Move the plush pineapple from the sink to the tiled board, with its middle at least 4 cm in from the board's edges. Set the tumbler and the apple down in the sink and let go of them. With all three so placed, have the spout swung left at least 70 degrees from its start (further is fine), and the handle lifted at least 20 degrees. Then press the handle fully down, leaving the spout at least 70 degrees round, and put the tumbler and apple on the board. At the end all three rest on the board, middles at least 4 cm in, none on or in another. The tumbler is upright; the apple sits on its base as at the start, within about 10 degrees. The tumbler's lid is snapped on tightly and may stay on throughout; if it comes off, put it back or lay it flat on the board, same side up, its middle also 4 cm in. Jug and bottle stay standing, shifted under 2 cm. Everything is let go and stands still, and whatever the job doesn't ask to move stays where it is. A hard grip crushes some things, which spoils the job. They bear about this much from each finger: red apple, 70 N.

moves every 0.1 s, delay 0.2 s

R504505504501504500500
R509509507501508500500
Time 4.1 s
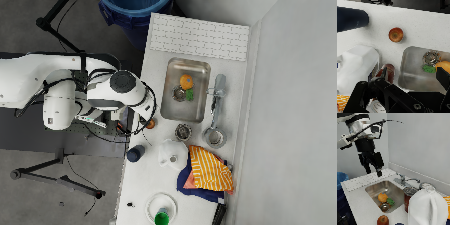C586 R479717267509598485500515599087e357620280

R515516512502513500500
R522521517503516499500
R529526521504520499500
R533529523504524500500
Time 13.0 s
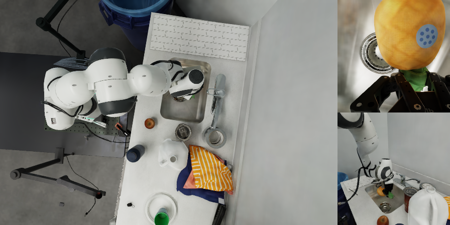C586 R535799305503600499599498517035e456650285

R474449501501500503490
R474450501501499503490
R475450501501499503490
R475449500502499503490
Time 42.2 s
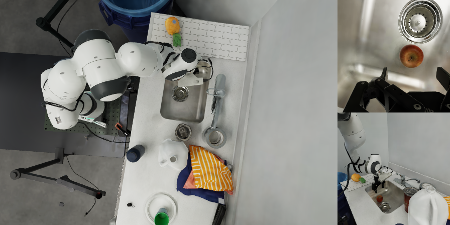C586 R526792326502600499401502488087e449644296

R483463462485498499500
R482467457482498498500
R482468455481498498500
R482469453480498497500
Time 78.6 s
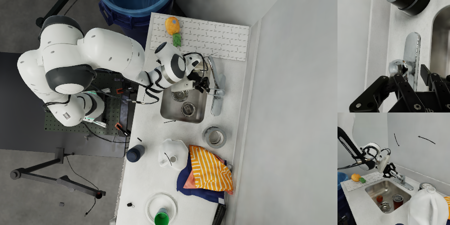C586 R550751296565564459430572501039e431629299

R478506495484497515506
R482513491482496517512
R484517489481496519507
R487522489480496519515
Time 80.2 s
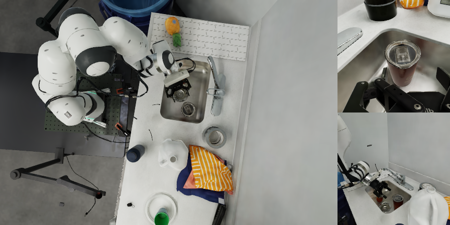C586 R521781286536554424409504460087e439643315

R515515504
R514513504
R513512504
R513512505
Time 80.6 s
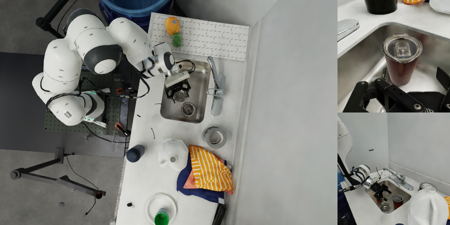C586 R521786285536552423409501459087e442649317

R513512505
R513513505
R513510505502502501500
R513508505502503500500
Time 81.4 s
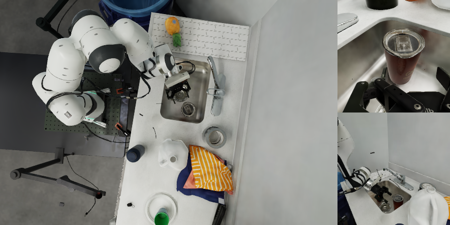C586 R522790285536551422409499458087e444652319

R510504504
R507503502
R504503501
R501501500
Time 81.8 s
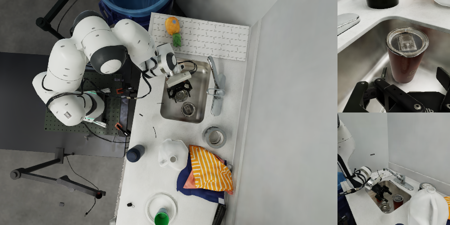C586 R524791286534553422408501460087e445653318

hold
hold
hold
hold
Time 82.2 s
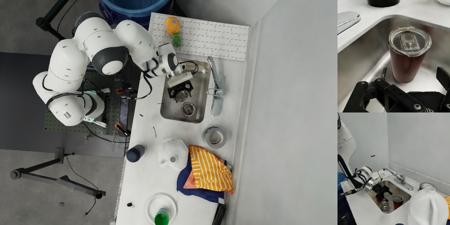C586 R525791286533553422408500461087e446654318

hold
R502501496
R505504491
R509508484
R514512478
R516515475
R518516475
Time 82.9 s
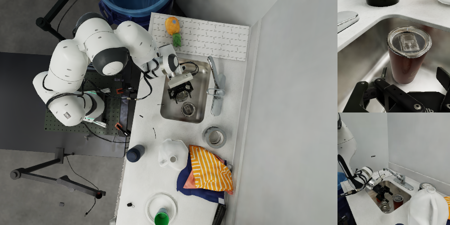C586 R525792284532554422408500461087e447655317

R517516478499497499500
R516514481499497499500
R514512484499497499500
R513510486499497498500
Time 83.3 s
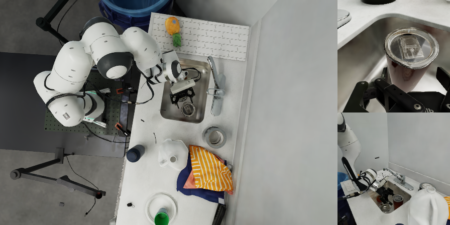C586 R528797277531554422407499463087e450658316

R511508488499496498500
R509507489499497498500
R508505492499497498500
R507503495499497497500
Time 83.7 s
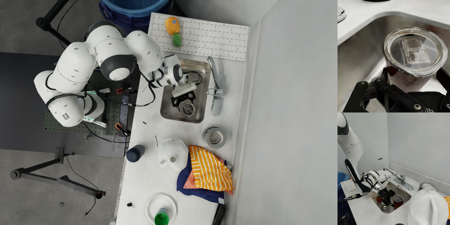C586 R529799273531554422407498463087e452661315

R507502497499497497500
R506501498500498497500
R506501498500498497500
R506500498500498497500
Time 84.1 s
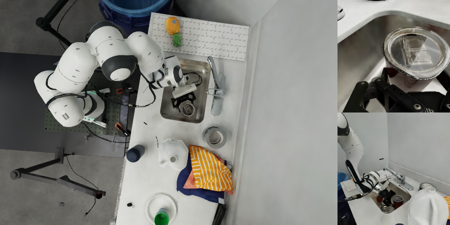C586 R529800272531554422408498462087e453662315

R505501498500498497500
R503501498
R502501499500499499460
R501500500500500500460
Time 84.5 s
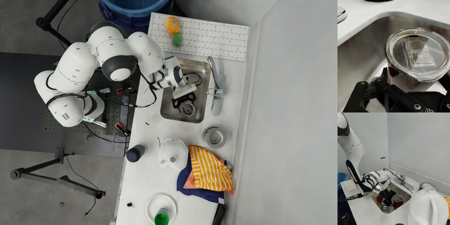C586 R531800272533553422408499460087e453662315

R501499501500500500460
R500499501500500500460
R500499501500500500460
R500499501500500500460
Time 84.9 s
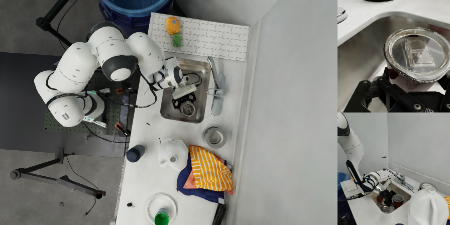C586 R531801272534553422408500460082e453662315

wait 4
R500492501
R500485501
R499475503
R498465505499499500490
R496455511499496501490
R493449515499494502490
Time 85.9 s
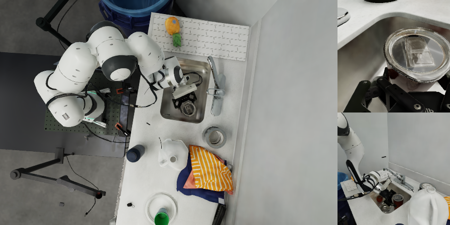C586 R532799273534553423408501460082e453661315

R489446520498492502490
R487446524498491502490
R486448526497490502490
R485449527497489502490
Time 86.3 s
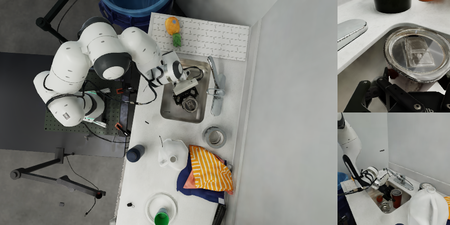C586 R534790279539554426411503455082e448654315

R485450527497489502490
R485451527497489502490
R486451527497489502490
R487451527497489502490
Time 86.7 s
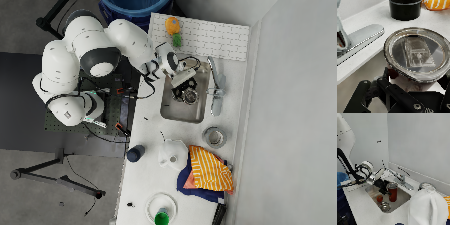C586 R533779290548554431416503445082e441645314

R487451527497489502490
R487452527496488502490
R487451527496488502490
R488451527496488502490
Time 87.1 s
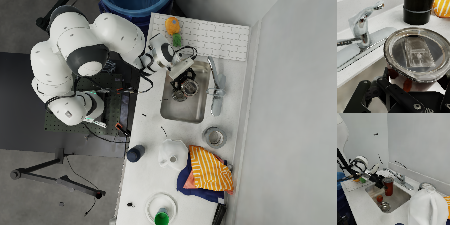C586 R532769300555554436423503436082e434638313

R489461516497492501490
R490472505497495501490
R490481496497497501490
R492487492496498501490
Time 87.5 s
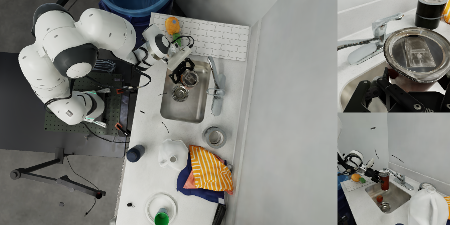C586 R531759310561554442430503429082e428632310

R493488493496499501490
R494488494496499501490
R495488496
R496491498
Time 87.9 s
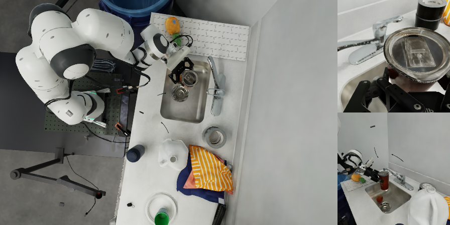C586 R530758309561554442431501428082e427630309

R497494498
R499498499
hold
R501502499
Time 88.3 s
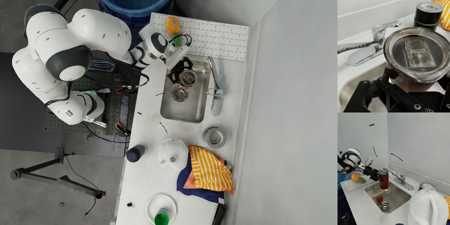C586 R529755309562553442431500427082e425629307

R502503500
R502502500
R502502500
R502502501
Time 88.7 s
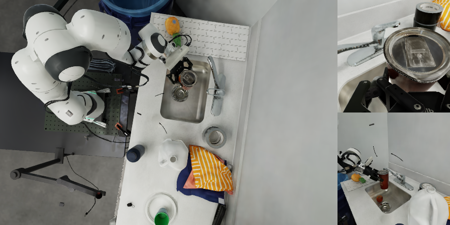C586 R528755308562553441431499427082e425628307

R502502501
R502502501
R502502501
R502501508501496500490
R502501515501492500490
R501500525501487500490
R499500531501484500490
R497499537502480500490
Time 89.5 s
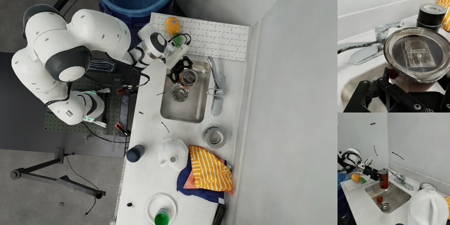C586 R529755311565552444435499424082e425628307

R495497542503477500490
R493495545503476500490
R492493546503476501490
R493493546504477501490
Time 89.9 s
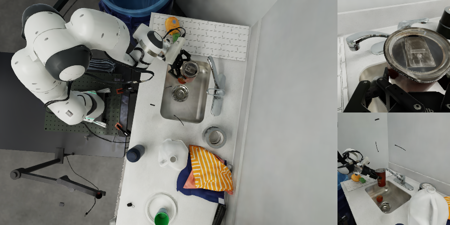C586 R531755322575552459454497411082e424628307

R495493546504478501490
R499495545504481501490
R503496546503483501490
R508497548504485501490
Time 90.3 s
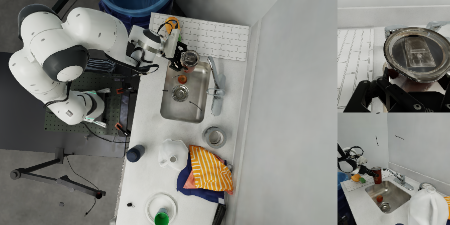C586 R531754336583552479478497403082e423627306

R513499550504487501490
R517502548503489501490
R521506547503490501490
R525508545502491502490
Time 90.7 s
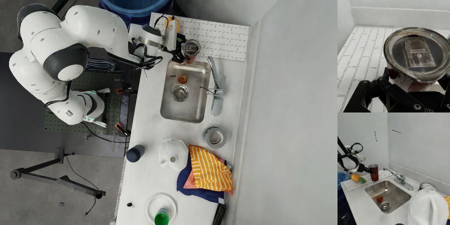C586 R532751349585552494494498400082e423628307

R529509542502492502490
R534509538502494503490
R538509536501495503490
R542509533501497503490
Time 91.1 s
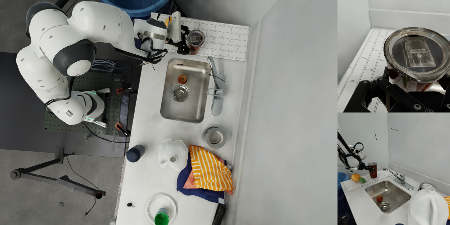C586 R538751361586551502503499400082e427632311

R544509532501498503490
R544509532501500503490
R544510532501500503490
R543512532501500503490
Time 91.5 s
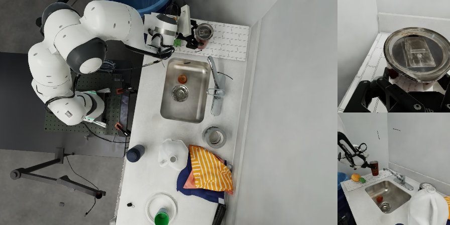C586 R550750369586551504506499400082e433638315

R540513531502500503490
R530513525502500503490
R525516523502499503490
R521517520502499503490
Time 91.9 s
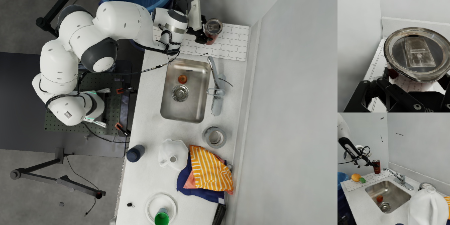C586 R561751376586551503505498400082e439646318

R517516518502499503490
R514517516502499503490
R510517514502499503490
R508517513503500503490
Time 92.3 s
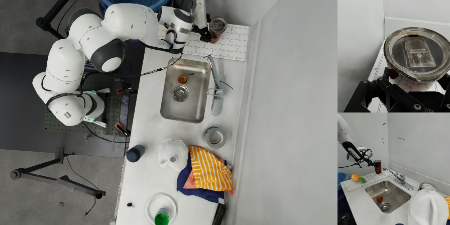C586 R567754379586551504506498400082e443652320

R506514511503500503490
R504514510503500502490
R502513509502500502490
R501514508502500502490
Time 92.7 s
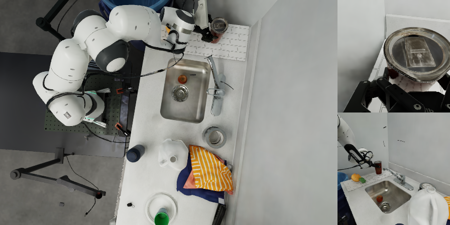C586 R569758380586551504506498400082e446656321

R501514508503500502490
R501512508503500502490
R501509508503500502490
R501506508503500502490
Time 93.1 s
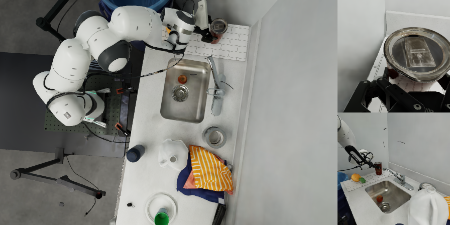C586 R569761381585552503506497400082e446658321

R501504508503500502490
R500504507503500502490
R500504507503500502490
R500504506503500502490
